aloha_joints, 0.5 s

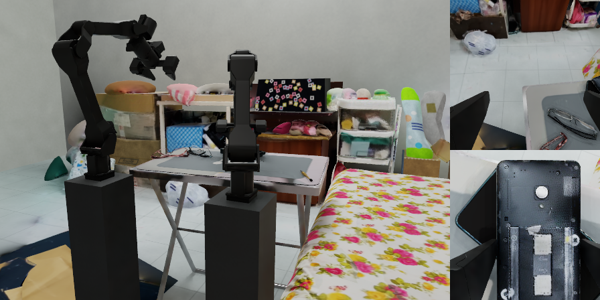R joints 22 126 101 -47 1 2, 460 -46 46, 28 10 -95, 34 -94 0, 72. L joints -1 69 75 -44 0 0, 354 227 293, 78 -1 -62, -1 -100 1, 86. Camera -792 -541 294, 89 40 -20, 41 -91 0
[-0.011, 1.213, 1.303, -0.762, 0.005, -0.006, 1.00, 0.386, 2.205, 1.761, -0.818, 0.015, 0.041, 0.84]

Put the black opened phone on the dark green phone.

[-0.011, 1.213, 1.303, -0.762, 0.005, -0.006, 1.00, 0.387, 2.202, 1.719, -0.773, 0.022, 0.043, 0.78]
